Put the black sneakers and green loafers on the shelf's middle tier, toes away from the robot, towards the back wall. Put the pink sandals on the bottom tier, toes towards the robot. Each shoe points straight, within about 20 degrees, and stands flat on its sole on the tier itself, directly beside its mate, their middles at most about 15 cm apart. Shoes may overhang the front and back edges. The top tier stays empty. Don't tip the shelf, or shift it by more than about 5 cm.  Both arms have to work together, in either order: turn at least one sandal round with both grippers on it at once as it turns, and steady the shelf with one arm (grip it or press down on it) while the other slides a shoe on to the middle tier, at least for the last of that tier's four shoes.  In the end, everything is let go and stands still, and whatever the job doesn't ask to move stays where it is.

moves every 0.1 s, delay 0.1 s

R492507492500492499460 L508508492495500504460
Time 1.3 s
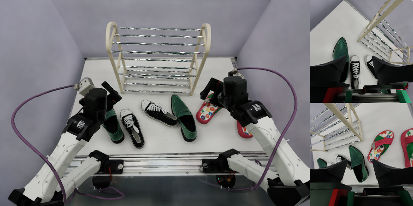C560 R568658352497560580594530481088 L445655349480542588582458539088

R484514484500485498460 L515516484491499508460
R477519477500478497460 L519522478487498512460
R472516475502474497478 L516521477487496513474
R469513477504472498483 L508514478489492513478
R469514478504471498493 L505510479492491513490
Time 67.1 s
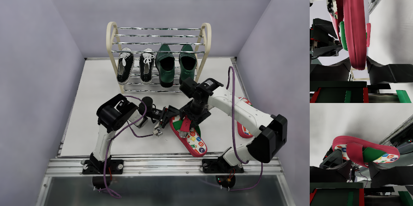C560 R542681325502600499563498422057 L536691338594503466499600507044

L500500500500500500492
L500500500500500500492
L500500500500500500492
L500500500500500500492
L500499500500500500492
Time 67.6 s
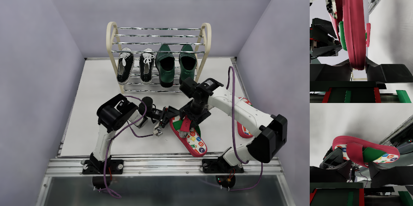C560 R542681325502600499563498422057 L536691338594503466499600506031

L500499500500500500492
L500499500500500500495
L500499500500500500495
L500499500500500500506
hold
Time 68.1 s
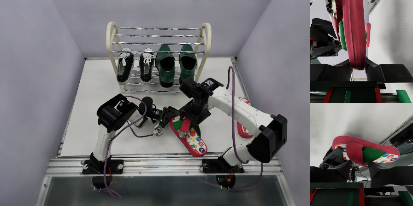C560 R542681325502600499563498422057 L536691338594503466499600506031

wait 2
R502500500500496500490 L500498503501496500500
R504500501501492500490 L500496507502492499500
R506500502501486500490 L499495507502489499500
R506499501500481500490 L497495507502486499500
R505499501500476501490 L494495505502483499500
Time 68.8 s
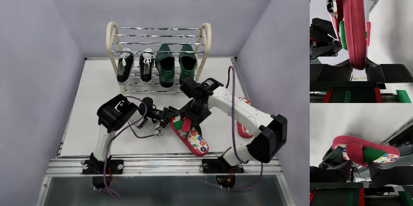C560 R543681326503600500567498426057 L536691339595503469499600507031

R505499501499472501490 L492494504501482500500
R506499500499469501490 L491494502501482500500
R506498499499468501490 L491494500501482500500
R506499498499467501490 L491494498501482499500
R505499498498467501490 L490495497501482499500
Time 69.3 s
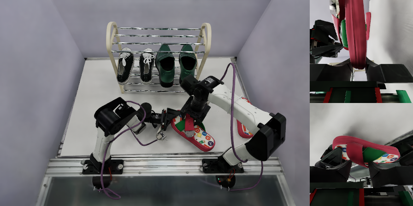C560 R545681327503600502584499447057 L535691338599505487496600506031

R504500498498467501490 L489495496501482499500
R503499498499467501490 L488494496501482500500
R503499496499466501490 L488494495501482500500
R502499496499467501490 L488494494501482499500
R502499497499467500490 L487495494501482499500
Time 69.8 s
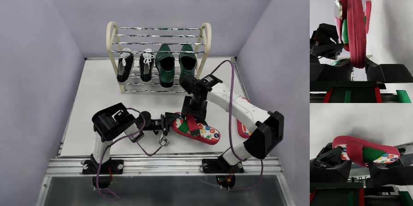C560 R546680328502600502597499477057 L533691335600506507493600505031

R501500497499467500490 L487496493500482499500
R500499496499467500490 L486497492500482500500
R500499496499466500490 L486497491500482500500
R499499496499466499490 L486499491500482500500
R498500496499466499490 L486500490500482501500
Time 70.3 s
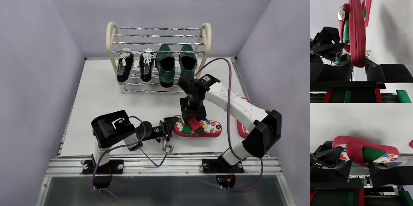C560 R546680329500600502599499514057 L531691329596507527492600502031

R498500495499467499490 L486501490499482501500
R497499495499467499490 L487502489499482502500
R497499495499467499490 L487503489500483502500
R496500496499467499490 L487504489500483503500
R495500496499467499490 L487505489500483503500
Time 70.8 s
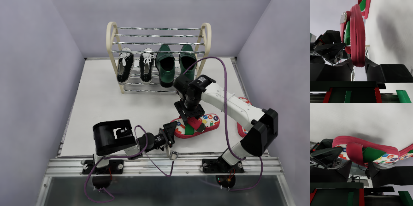C560 R544680328500600502589499546057 L530691324589508545492600499031

R495500496499467500490 L487505489500484503500
R494500496499467500490 L488504490500484503500
R495500497499468499490 L490504491500484504500
R494499499499468499490 L491504493500483504500
R494499499499468499490 L492504493500483504500
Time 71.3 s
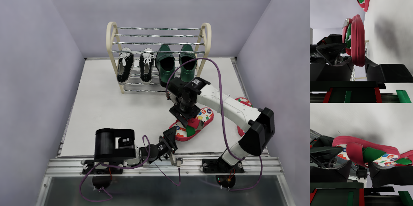C560 R540681327499600501568500574057 L528691318580508559492600496031

R494499498499468499490 L493503493501483504500
R494499497499468498490 L495503492501484504500
R493500498499468498490 L495504493501484503500
R493501498499468498490 L495505494501485503500
R492502499499468498490 L496505495501485503500
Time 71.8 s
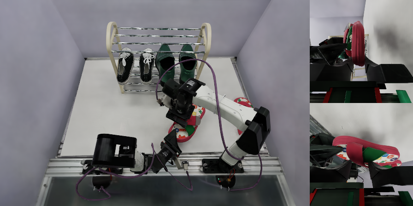C560 R536680327498600501539500592057 L528690314568509573493600494031

R491501499499468498490 L496504496501485504500
R490501499500468498490 L495504498501485504500
R491501499500471498490 L495504499501487504500
R493502499499475497490 L496505500501489503500
R493502499499477497490 L499503501501492503500
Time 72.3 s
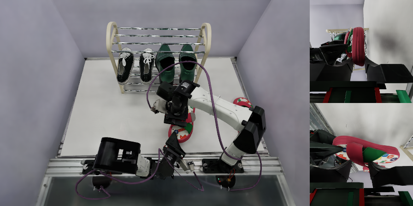C560 R532680327497600501510499600057 L528690311555509583494600493031

R494503499499478497490 L502502500501494502500
R494502498499478497490 L505501498501496502500
R496502497499481497490 L506500498
R498502497499486497490 L505500499
R499503497499491497490 L504501500
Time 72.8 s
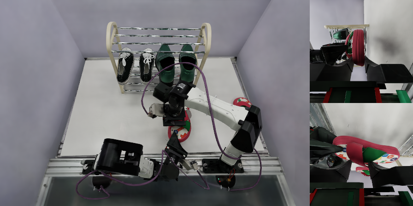C560 R529680328497600501492499600057 L528690311550508586496600493031

R500503497499493497490 L503501500
R500503497499494497490 L503501500
R501503497499495497490 L504501500
R503502497499497497490 L504500500
R503502497 L503500501
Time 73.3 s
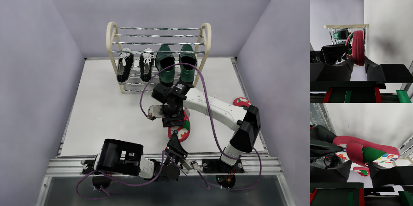C560 R528680328498600501485499599057 L528690311549508587496600493031

R503501497 L502499501
R503501497
R503501497
R502501497
R502501497
R502501497
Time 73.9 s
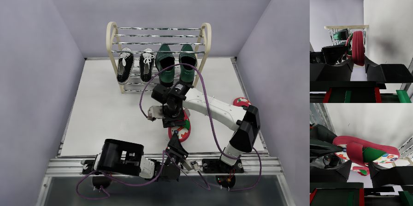C560 R528680328499600501484499599057 L529690311550508586495600493031

R502501498
R501501498
R501501498
R501501498
R501501498
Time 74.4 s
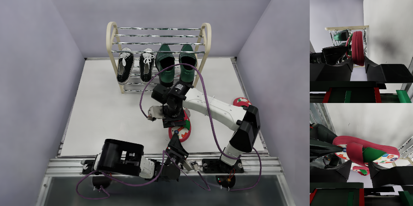C560 R529680327500600501484499599057 L529690311551509586494600494032

R501501498
R501501498
R500501498
R500501498
R500501499
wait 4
L500499500500500499490
hold
hold
hold
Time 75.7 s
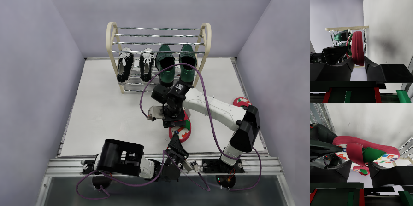C560 R529680327500600500485500599057 L529690311551509585493600494032

hold
R500501499500500500532
R500501499500500501532
R500501499500500501530
R494500506502501504500 L500500500498500497490
R493500508503501505500 L500499500498500496490
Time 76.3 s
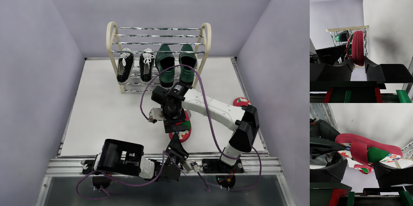C560 R531680325504600497484503599088 L529690311551509585490599495031

R493500508503501505500 L500500500498499496490
R494500507503501505500 L499500500498499496490
R494499506502501504500 L499500500499499497490
R494498505502500504500 L500499500
R494482504501500508500
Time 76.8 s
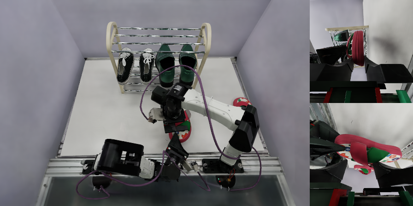C560 R530681325504600498484503599088 L529691311551509586492600494031

R495467504501500512500
R496465503501500512500
R498453503501499514500
R503447501501499514500
R507454500501499510500
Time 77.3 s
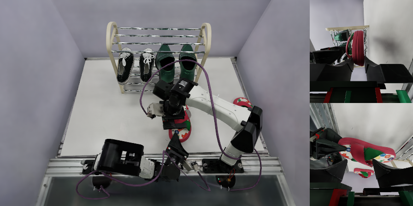C560 R526674326489599497485502599088 L529690311551508586493600495030

R523468501503506501500
R537483501504513493500
R550492505505519487500
R559496509507524484500
R565498511508525482500 L492502508500497500490
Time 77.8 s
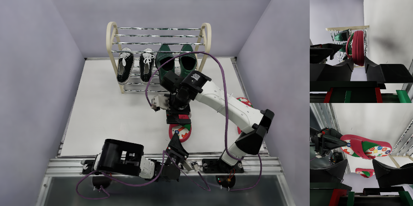C560 R531667328484599500495500600088 L530690311551508586493600495030

R566498512508524482500 L484503515501494500490
R554496510508519484500 L483503516501494501490
R554496510507518484500 L475505522502491502490
R555497510507517484500 L468507525503489504490
R554497510506516485500 L468507523503489505490
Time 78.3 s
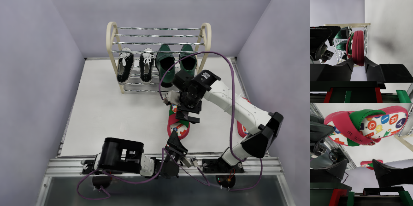C560 R548670332499600506520494598088 L526690316547507588496600494030

R557496511507517484500 L465507525504488505490
R557495512507516484500 L465508525504488506490
R555496511507515484500 L466509524504489506490
R557496512507516483500 L473509517503491506490
R558496513507516483500 L481507508502495505490
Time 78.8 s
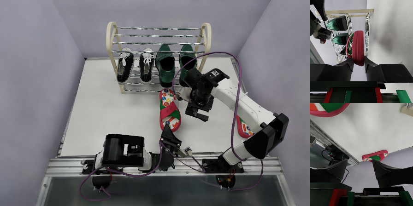C560 R563672336511599507536489593088 L518690324536505593495600497030

R556496513506515483500 L488506502501497505490
R558495514506515483500 L490506501501498505490
R558495514505515483500 L490507501501498506490
R557496514504514482500 L490507501501498506490
R559497514503514481500 L491507501500499506490
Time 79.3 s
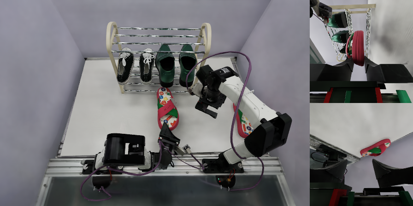C560 R582674342524597507555480581088 L516690325534504594495600498030

R558498515501513480500 L493506501500499504490
R558499515500513480500 L497503501
R559498515499513480500 L499502501
R559495516499512480500
R558493516499512480500
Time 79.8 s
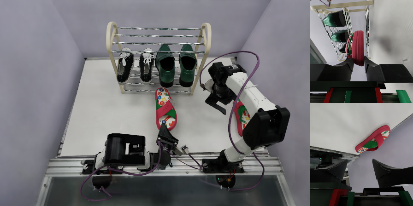C560 R599678347538593501567472569088 L514691325533504594492600498030

R558489518499511480500
R558487520499512480500
R557486519499511480500
R557485518498512479500
R557485516496512479500
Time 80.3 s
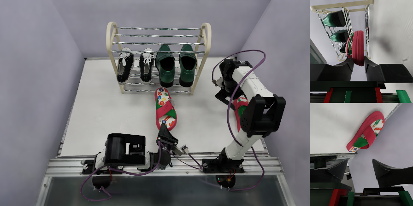C560 R615680354547588493573466559088 L514692325533505594491600498030

R555483515496512479500
R541483507508527479500
R527481497521540479500
R516479492532552479500
R512479491538558479500
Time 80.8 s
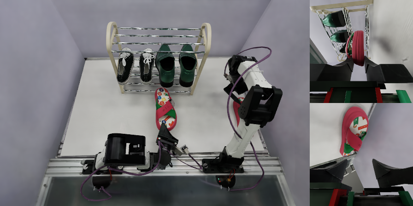C560 R627682361555582486581451532088 L514692325533505594491600498030

R512481491541563479500
R512484490542565479500
R512485490542566479500
R511483491543566478500
R512480492545566477500
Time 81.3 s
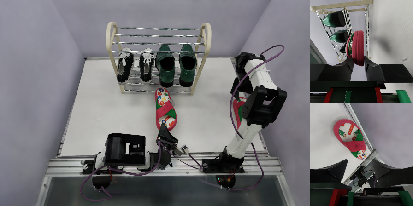C560 R628682360555582484561447441088 L514692325533505594491600498030

R512477491546566477500
R513477489546566477500
R514479489546567477500
R520490491533550480500
R525499493520533484500
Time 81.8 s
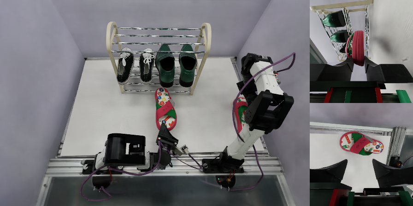C560 R627680358555582484491486401088 L514692325533505594491600498030

R529503494509518486500
R527499494504510488500
R524497494501505489500
R522496493499503489500
R522496491498502490500
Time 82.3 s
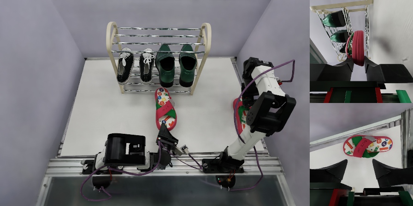C560 R630685358555582484477496403088 L514692325533505594491600498030

R522496490497502490500
R522495489497501490500
R521495489496501490500
R520495489495500490500
R519492489495500490500
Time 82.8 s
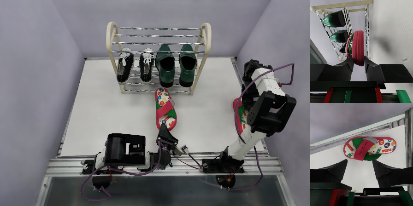C560 R632689359555582485475499403088 L514692325533505594491600498030

R518491488495500491500
R517490487494500491500
R517489487494501491500
R516488487494501491500
R515488487494500491500
